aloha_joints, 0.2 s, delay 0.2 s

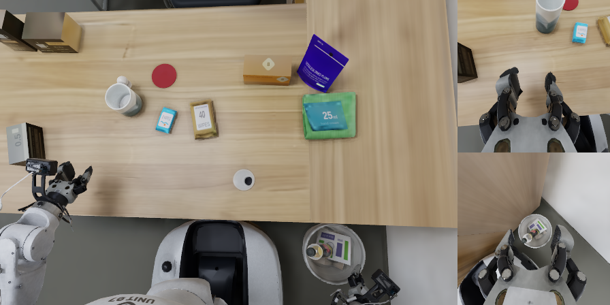R joints -127 -93 134 -89 -62 -9 12, 44 -559 -86, 48 -48 -73, -71 -71 0, 79. L joints 114 -64 -100 -126 61 2 -44, 371 332 141, 76 -7 -64, -9 -100 0, 49. Camera 305 -200 936, 14 10 -98, 1 -99 -10
[1.997, -1.109, -1.751, -2.204, 1.056, 0.035, -0.765, 0.41, -2.224, -1.624, 2.347, -1.554, -1.080, -0.162, 0.211, 0.66]

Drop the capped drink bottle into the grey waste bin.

done
